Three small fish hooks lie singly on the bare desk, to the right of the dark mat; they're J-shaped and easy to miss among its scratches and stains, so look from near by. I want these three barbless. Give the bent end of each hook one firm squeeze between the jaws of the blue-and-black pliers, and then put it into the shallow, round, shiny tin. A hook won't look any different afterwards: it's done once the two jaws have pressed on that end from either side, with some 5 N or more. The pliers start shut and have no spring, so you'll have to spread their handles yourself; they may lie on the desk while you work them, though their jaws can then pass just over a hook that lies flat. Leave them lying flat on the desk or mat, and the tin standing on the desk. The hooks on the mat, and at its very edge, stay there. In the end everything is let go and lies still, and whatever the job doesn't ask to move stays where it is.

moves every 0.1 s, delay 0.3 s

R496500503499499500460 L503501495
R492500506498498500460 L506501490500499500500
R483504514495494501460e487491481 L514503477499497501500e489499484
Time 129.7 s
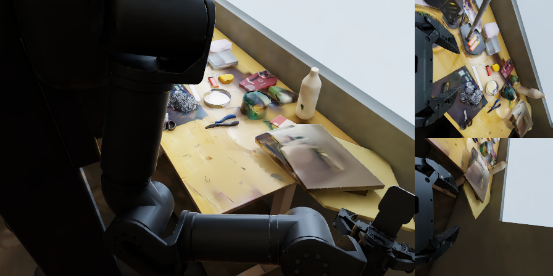C543 R598658346554557562575502433095e479616325 L461661552556583497492501400095e405612470

R476507519492492502460e484487474 L520504468499495502500e487499478
R464511525488487502460 L526507453499495503500
R458513532488485502470 L533507446499494502500
R454514537488483503482 L539505441499494501460e498502466
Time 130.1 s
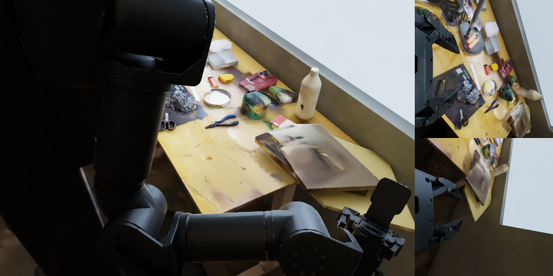C543 R594658350551560562577499437056e476614322 L465661547556583499497501400095e404613465

R453514539488482503493e493482470 L539505441499493501460e495499472
R453514540489481503500e500481468 L536506438499494502460
R450515538489480503500 L538506437498494501466
R454517539491480503500 L540505438498494500483
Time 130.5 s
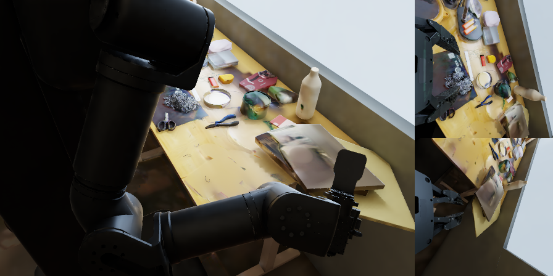C543 R578663363537572559589492455022e470610315 L478664527552585505508501400085e404615452

R456518541492479504500 L541505438498494500492e511503483
R461521542493479503500 L542508439498494499500e510502490
R465522545494479503500 L540511440499494500500
R469525542495480504500 L535524446499494500500
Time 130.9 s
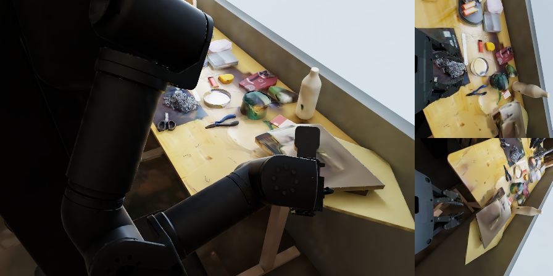C543 R559670378517582555598491482021e473605307 L491667504548587511520501402046e408616440

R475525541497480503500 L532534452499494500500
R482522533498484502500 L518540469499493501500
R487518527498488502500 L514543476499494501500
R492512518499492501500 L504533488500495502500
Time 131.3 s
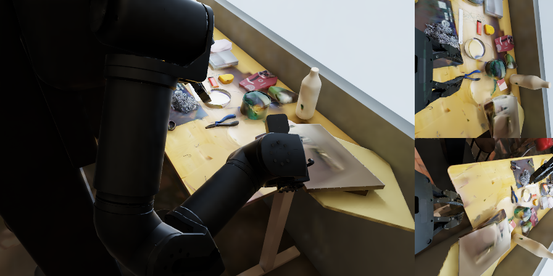C543 R545680396497586551599497512021e483608308 L506673483548587515530500405045e411617437

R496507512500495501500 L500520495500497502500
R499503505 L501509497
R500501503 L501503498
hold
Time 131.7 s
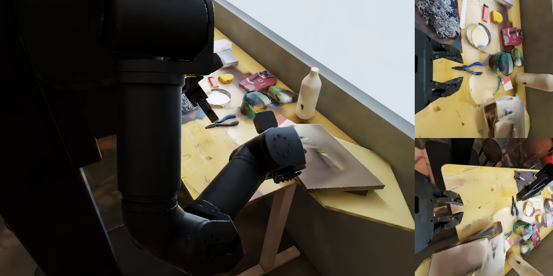C543 R539686405487587548596500527021e491610313 L511687475545587519537501407045e411616437

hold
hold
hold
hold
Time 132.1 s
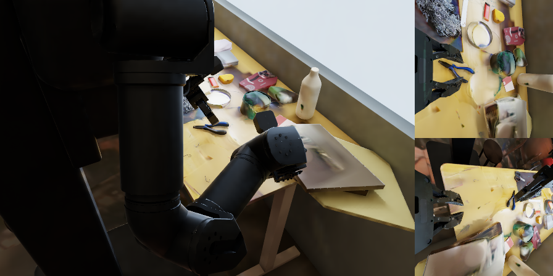C543 R539687406486587547596500528021e492611314 L511688475545587519538501407045e411617437

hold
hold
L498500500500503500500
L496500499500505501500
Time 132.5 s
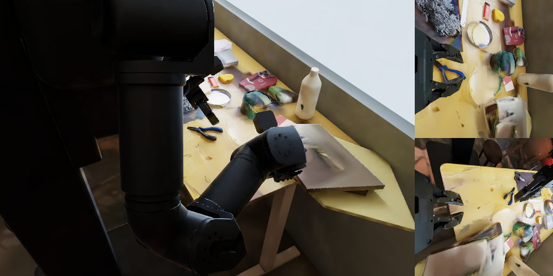C543 R539687406486587547596500528021e492611314 L511688474545587519538501407045e411617437

L490500499500512502500
L488499497499517502500e480496548
L482500500501522502500e473488563
L479500501502527502500
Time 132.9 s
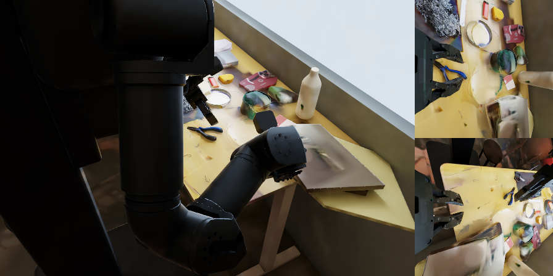C543 R539687406486587547596500528021e492611314 L510688474545588515532500405045e409616442

L476502497501529501500
L477503497500528500500
L478505496500524500500
L481506498501520499500
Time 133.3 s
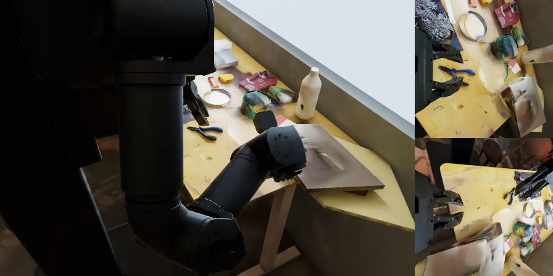C543 R539687406486587547596500528021e492611314 L504688472547589499499500400045e400611465

L485505498500513499500
L488504500500507500500
L494502500500503500500
L497501501
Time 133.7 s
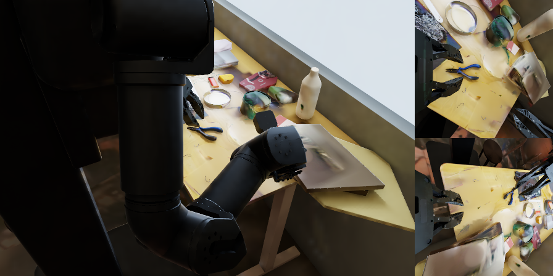C543 R539687406486587547596500528021e492611314 L498689470546587484467500405045e394600483

hold
hold
hold
hold
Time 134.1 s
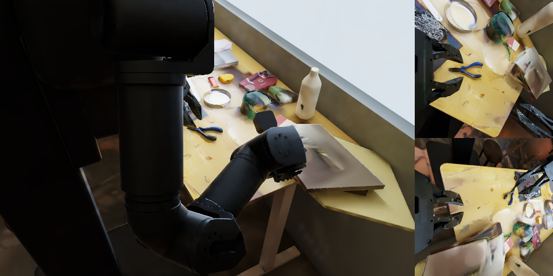C543 R539687406486587547596500528021e492611314 L496690470546587482463500407045e393598485

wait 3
L501501500
L503502499
L504502498
L504502498
L503502498
L503503498
L503503498
L503503498
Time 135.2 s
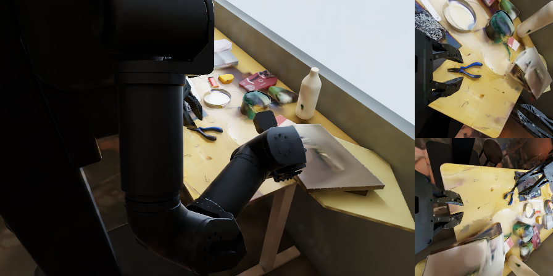C543 R539687406486587547596500528021e492611314 L497690470546587482463500407045e393598485

L504503498
L503502498
L502503499
L501504499
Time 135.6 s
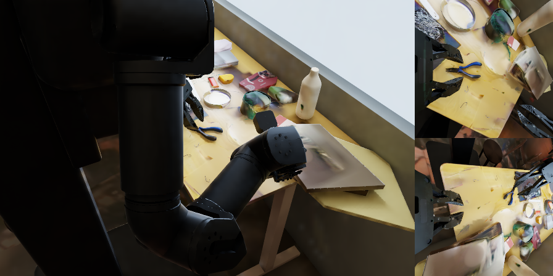C543 R539687406486587547596500528021e492611314 L498691469546587482463500407045e394599485

L501504499
L501503499
L501503499
L501504499
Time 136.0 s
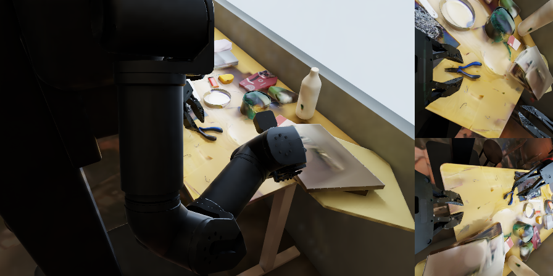C543 R539687406486587547596500528021e492611314 L498693469545587482463500407045e395600485

L501504499
L501504500
L502503500
L501502499
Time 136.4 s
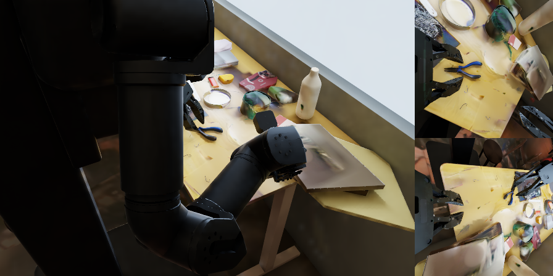C543 R539687406486587547596500528021e492611314 L498694469545587482463500407045e395600484

L501502499
L501503499
L501503499
L501502499
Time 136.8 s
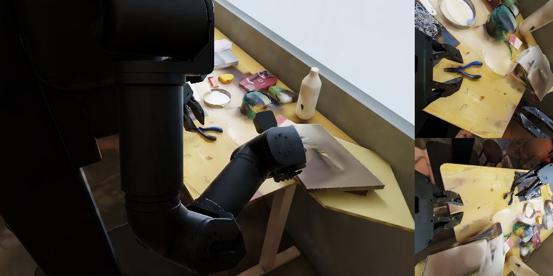C543 R539687406486587547596500528021e492611314 L498695469545587482463500407045e396601484

L501502500
L501503500
L501503500
L502502499
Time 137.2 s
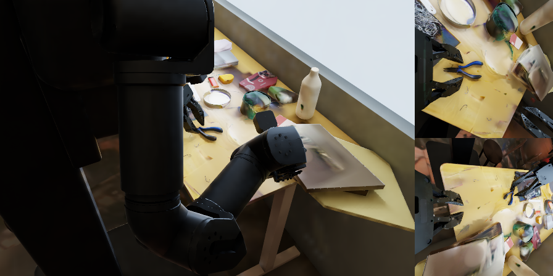C543 R539687406486587547596500528021e492611314 L498696469545587482463500407045e396601484

L502502499
L500500500
L500500500
hold
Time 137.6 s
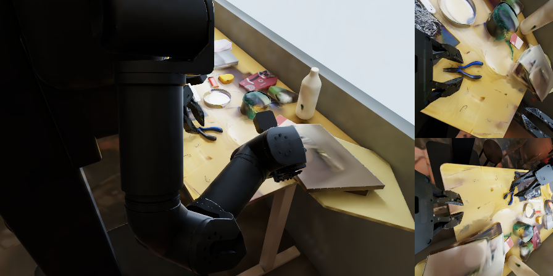C543 R539687406486587547596500528021e492611314 L499697469546587482463500407045e396601484

hold
L500499500500500500493
L500497500500500500493
L501497500500500500460
L500498500500500500460
L500499500500500500470
L500499500500500500472
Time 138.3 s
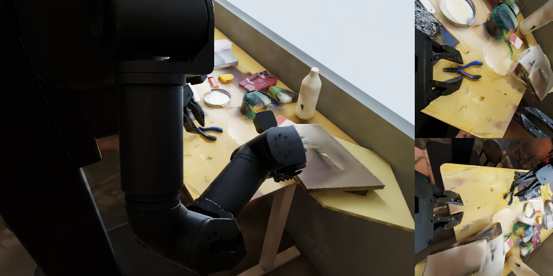C543 R539687406486587547596500528021e492611314 L499696469546587482463500407036e396601484

L500499500500500500472
L500499500500500500472
L500497500
L500494500
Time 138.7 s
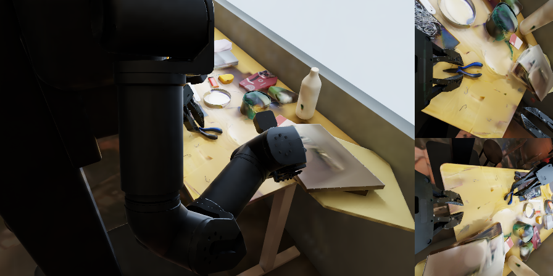C543 R539687406486587547596500528021e492611314 L499696469545587482463500407028e396601484

L501495500
hold
hold
hold
R500500499 L500494500
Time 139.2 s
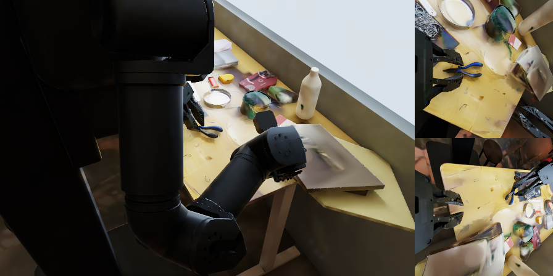C543 R539687406486587547596500528021e492611314 L499694469545587482463500407028e396601484

R499500498500502500500 L500489500500502500490
R498499495500505500500 L504480496502509501490
R497499494499507500500 L507473491503515503490
R496499491499509500500 L523479476504521503490
R495499490500511500500 L535490465504526503490
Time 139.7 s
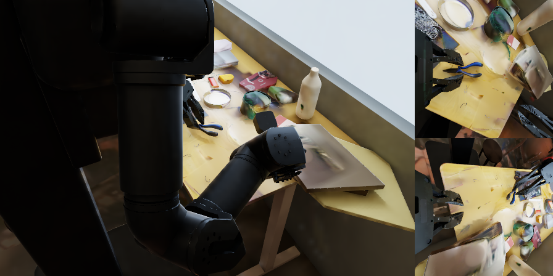C543 R539687405487587548596500526021e491611314 L498691469544588481460500408028e397600487

R493499487500513500500 L542495456503529502490
R492499486500514501500 L543497459503529501490
R492499487500514501500 L543498457501529501490
R494500488501513500500 L543498459500529500490e567505497
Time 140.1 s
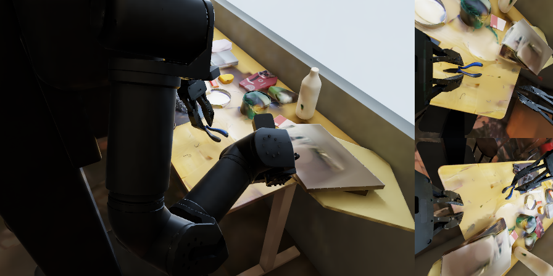C543 R539687402495587548599499512021e484610313 L506685457531591473434500425028e414601496

R494500491501509501500 L543498460499529499490e562503490
R494500491500508501500 L540500458498528499490
R497499495501505500500 L539503461498527499490
R496499497501503501500 L538506463497527498490
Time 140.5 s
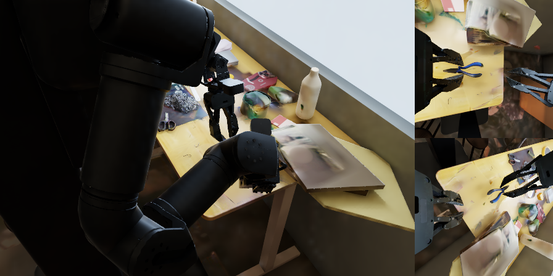C543 R537687397504587549600499494021e473609313 L522685439515591462409499459028e441604497

R499500497 L528517477497522498490
Re504498495 L516526489497517499490
Re506498494 L505524498498511500490
L502515500499506500490
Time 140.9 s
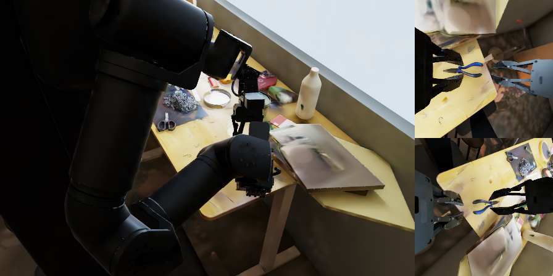C543 R535687395506587549599500488021e469608313 L536687422501589454400500498028e463604490

L501508501
L501504500
L501501499500500500514
L501500498500500500514
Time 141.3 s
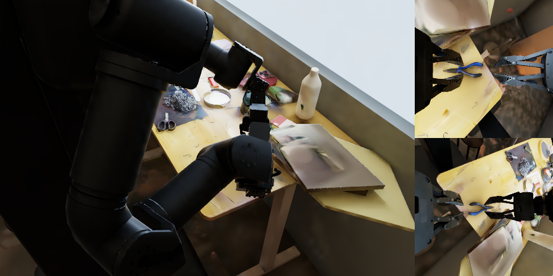C543 R535687395506587549599500487021e470608312 L539694420494587452401501512028e470603485

L501500499500500500513
L500501500500500500506
L500501500
hold
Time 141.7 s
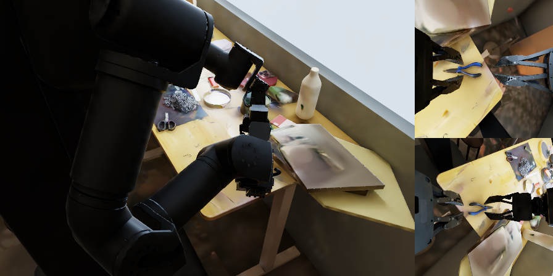C543 R535686395506587549599500487021e470608311 L539695420494587452401501513037e470603484

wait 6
L500494500
L500489500
R500500503500500500479 L492481500503497501474
R500500506500499500479 L484475500506493501474
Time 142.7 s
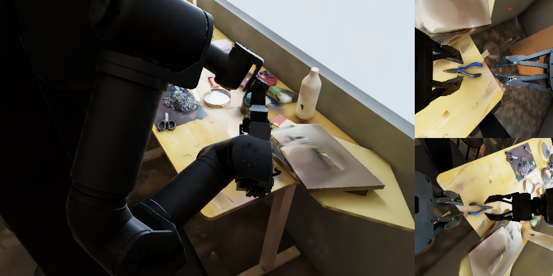C543 R535686395506587549599500487021e470608311 L539695420494587452401501513041e470603485

R502500514500498499486 L464481493509490501480
R503501520500498500500 L447492489512487502492
R504501528500497500500 L436498484512486502500
R506502532500496500500e524512517 L436499484512485502500e473520483
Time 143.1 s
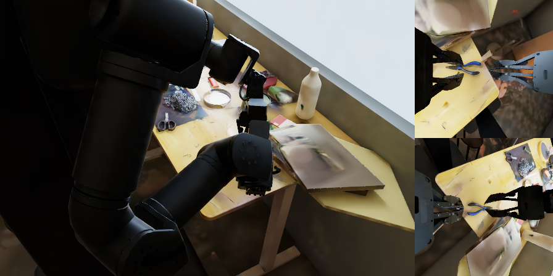C543 R535686397506587549599500488000e471609312 L535688420497591458400499504020e466603488

R505508526e519509514 L446505487509488501500e477519479
R505514516 L455509484506490501500
R501514507 L473510492505493501500
R499509504 L484509492502497501500
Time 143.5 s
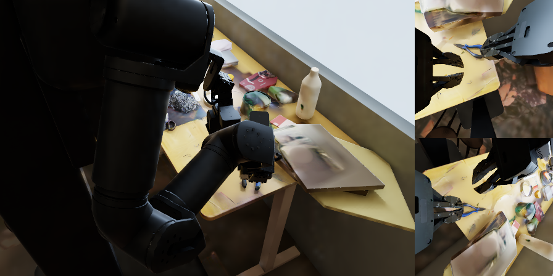C543 R537687407504587549600500492000e477612318 L514687418504597477402500482016e456609486

R500505501 L494505499
R500502501 L496502500e493504496
Le495503497
L498501499
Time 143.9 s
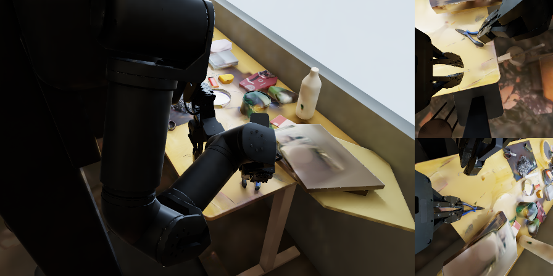C543 R538692410504587549600500493000e480614320 L504690415505598483404501473016e452613480

hold
hold
hold
R500501500
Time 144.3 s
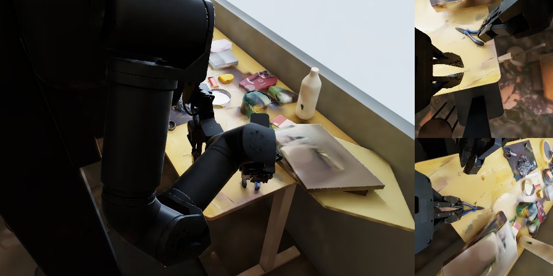C543 R538692410504587549600500493000e480614320 L503691415505598483404501473016e451614479

R500502499
R501503499
R501504499
R501503499
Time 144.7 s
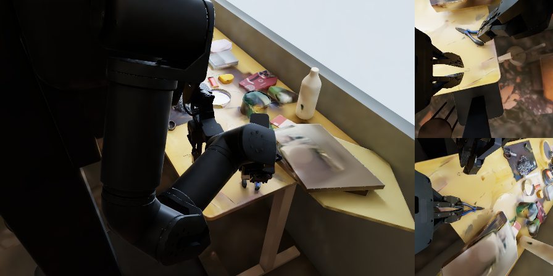C543 R538692410503587550600500493000e480614321 L504690415505598483404501473016e451614479

R501502500e506499496
Re507498495
R501502498
R500502499
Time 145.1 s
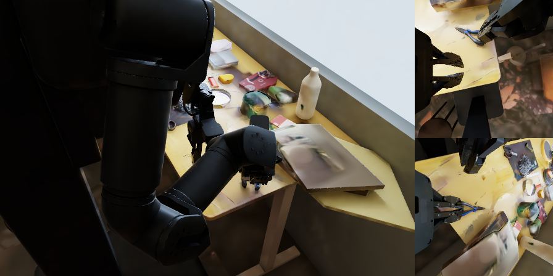C543 R538693410503587550600500493000e480614321 L503690415505598483404500473016e451614479

R500502499
R499502499
R500502499
R500503499
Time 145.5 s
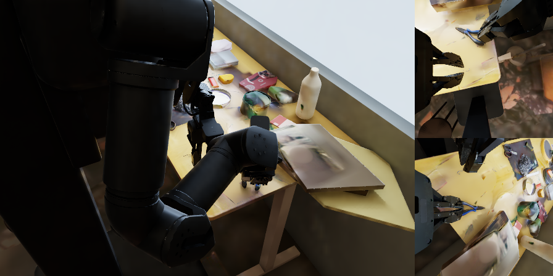C543 R538694410503587550600500493000e481614320 L503690415505598483404500473016e451614479

R500503499
R500500500
hold
hold
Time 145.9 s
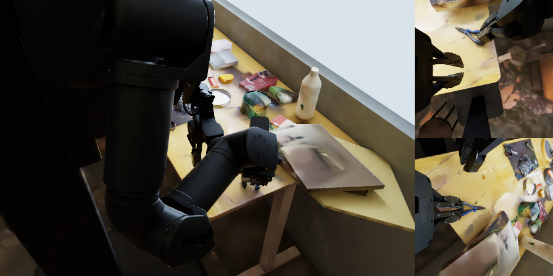C543 R538694410503587550600500493000e481614320 L503690415505598483404500473016e451614479

hold
R500500500500500500514
R500501500500500500510
R500501500500500500517
R501501499500500499512
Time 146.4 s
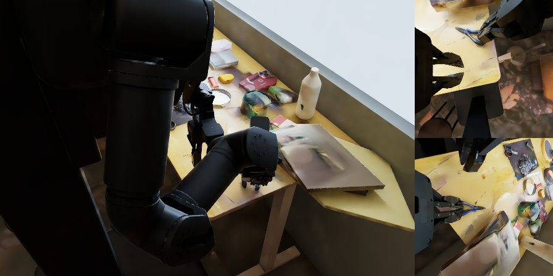C543 R538694410503587550600500493001e482614320 L503690415505598483404500473016e451614479

R502502499500500499516
R502502499499500500512
R502503498499501500514
R503503498499501499510
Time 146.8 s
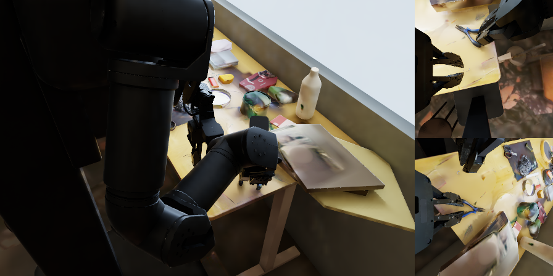C543 R537694411503586550600500493016e481614320 L503690415505598483404500473016e451614479

R503503498499501499511e505499497
R504503497499501499508e506499496
R504502496499500499506
R505502496
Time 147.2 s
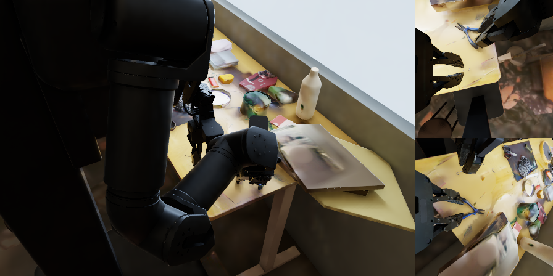C543 R537694411502586550600501493030e482614320 L503690415505598483404500473016e451614479

R505499496
R504495496
R503493497
R501493499
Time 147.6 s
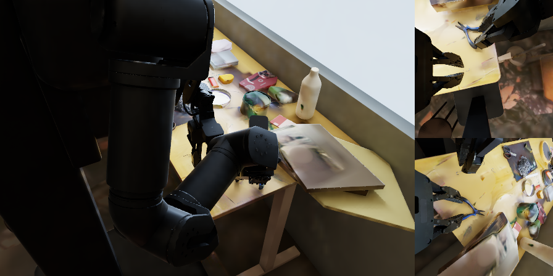C543 R537694411502586550600501493036e483614319 L503690415505598483404500473016e451614479

R501496499
hold
hold
hold
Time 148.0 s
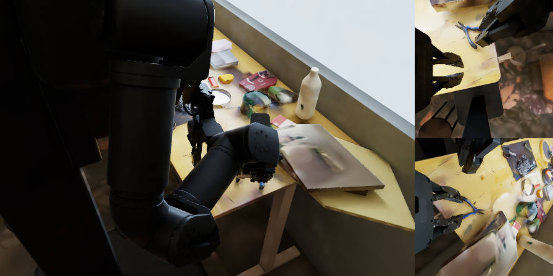C543 R538692411503587550600500493037e483613319 L503690415505598483404500473016e451614479

L500501499
L500503498500499500500
L500505497500497500500
L500507496500495500500
L500508496500496500500e487508485
L500508496500497500500e486508485
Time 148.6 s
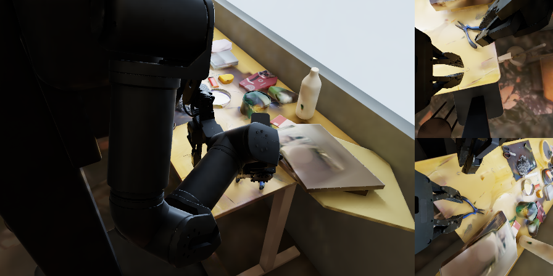C543 R538692411503587550600500493037e484613319 L503691415505598483404500472016e450614478

L496507496
L498504498
hold
hold
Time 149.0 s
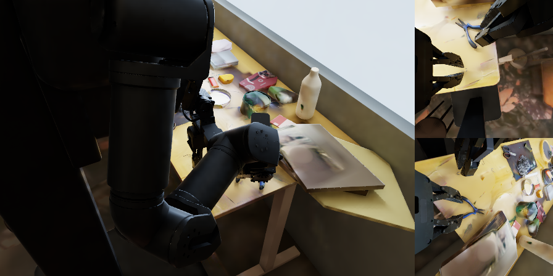C543 R538692411503587550600500493037e484613319 L504694413506598484406501467016e447617474

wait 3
L501502499
L501503499
L500504500
L499504500e494502496
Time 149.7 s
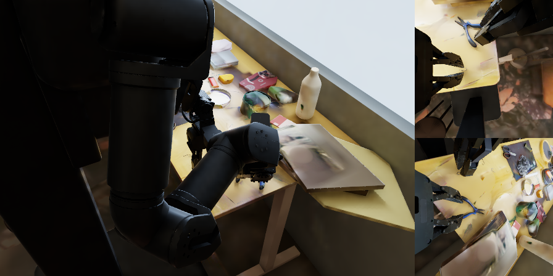C543 R538692410503587550600500493037e484613319 L504695413506598484406501466016e446617473

L499504500
L498505501
L497504501
L497504502501500501484
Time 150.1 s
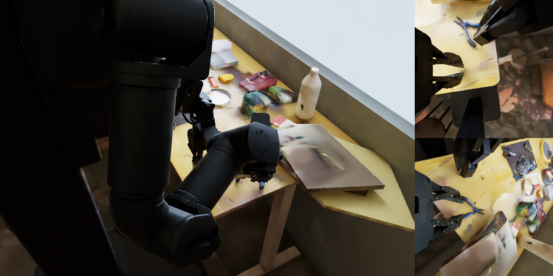C543 R538692410503587550600500493037e484613319 L504696413507598483406501467016e445618472

L497503502501500501484
L497501503501500500489
L498500504501500500492
L498501504501500500492
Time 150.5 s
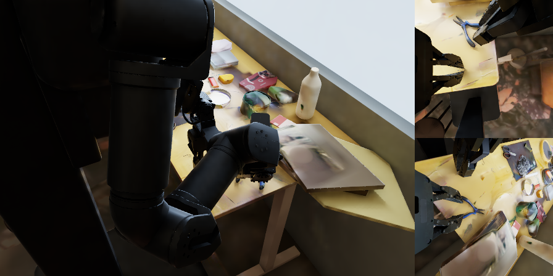C543 R538692410503587550600500493037e484613319 L504696412507598483406500466010e445618471

L499501503500500500492
L499501502
L499501502
L499502502
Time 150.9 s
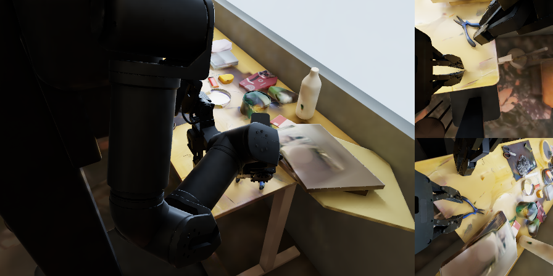C543 R538692410503587550600500493037e484613319 L504696412507598483406501466008e445618472

L499503502
L500500500
hold
hold
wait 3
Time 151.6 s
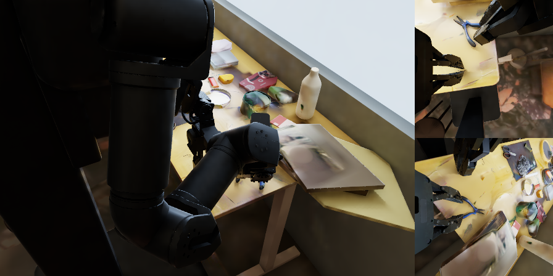C543 R538692410503587550600500493037e484613319 L504696413507598483406501466008e444618472

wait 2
L500500500500500500514
L500499500500500500506
L500499501
L500498502
L499497503e490502499
L499498504e487502498
